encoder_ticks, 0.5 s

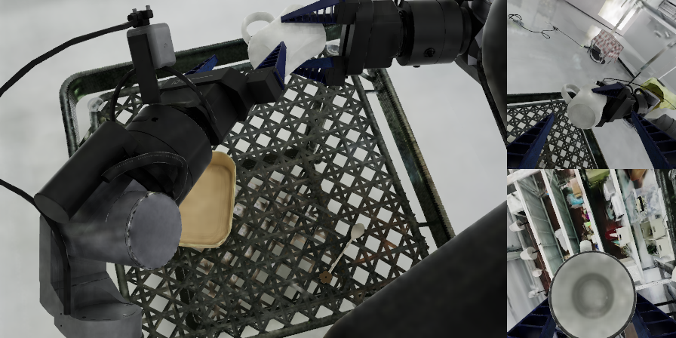R joints -16 -26 0 -71 -126 66 -87, 439 -119 314, 54 84 4, -23 19 -95, 74. L joints -19 27 -16 -118 65 49 85, 413 -34 386, 48 -84 -25, -63 -53 57, 102. Camera 80 183 958, 33 -23 -92, -57 -82 0
1864,1750,2048,1238,620,2797,1055,74,1828,2358,1867,706,2783,2601,3016,102

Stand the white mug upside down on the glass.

1856,1839,2026,1257,528,2795,1143,60,1828,2358,1867,706,2783,2600,3017,103
